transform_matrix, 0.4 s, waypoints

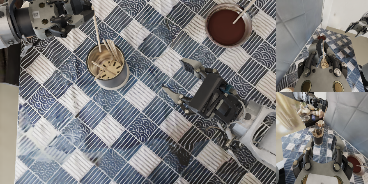R 387 -68 329, 56 80 -22, 83 -56 7, 60. L 522 109 345, 24 -96 -13, -95 -26 19, 3. Camera 292 -6 866, 11 2 -99, 0 -100 -2
right matrix: 0.072 0.825 0.560 0.387 0.221 -0.561 0.798 -0.068 0.973 0.066 -0.223 0.329; gripper: 0.060
left matrix: 0.213 -0.946 0.243 0.522 -0.077 -0.264 -0.961 0.109 0.974 0.187 -0.129 0.345; gripper: 0.003

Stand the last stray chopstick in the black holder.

right matrix: 0.072 0.825 0.561 0.387 0.219 -0.561 0.798 -0.068 0.973 0.065 -0.221 0.329
left matrix: 0.220 -0.944 0.244 0.507 -0.079 -0.267 -0.960 0.115 0.972 0.192 -0.134 0.282; gripper: 0.000
